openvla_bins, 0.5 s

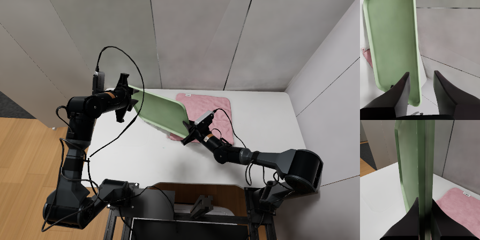R 27 11 825, -62 -50 61, 76 -58 29, 9. L -165 -88 682, 35 -25 90, 20 -92 -33, 34. Camera 953, 0 -50 -87

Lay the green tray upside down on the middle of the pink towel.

146 107 130 173 150 98 0 122 144 121 132 126 124 89
